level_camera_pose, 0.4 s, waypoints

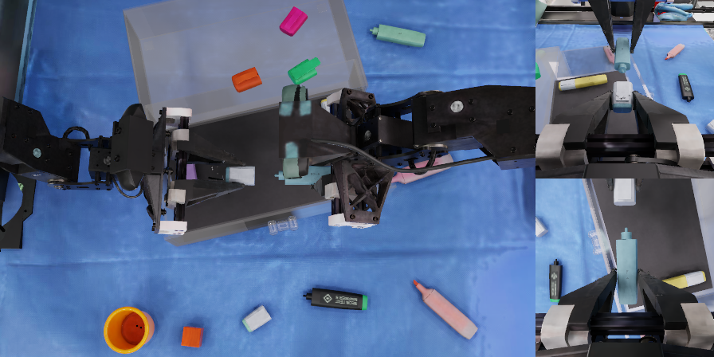R 44 645 162, -44 90 0, 1 0 100, 23. L -62 650 162, 96 27 -1, -1 0 -100, 22. Camera 782, -3 97 24, 100 3 0
R511661290456590500501500600023 L485663290596527499499500400022

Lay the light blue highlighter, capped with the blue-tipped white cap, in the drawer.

R510661290455589500501500600000 L485663290596527500500501400000
